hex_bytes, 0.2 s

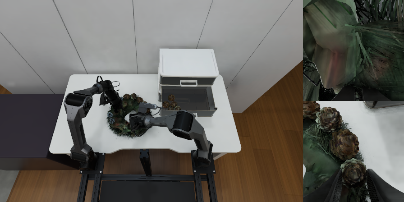R -24 942 428, 21 82 53, 97 -10 -23, 30. L -187 989 497, 34 92 -22, -12 27 96, 2. Camera 1040, 1 87 49, 100 -1 0

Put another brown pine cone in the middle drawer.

7F27FF806800800800FFF800800800800800800F85
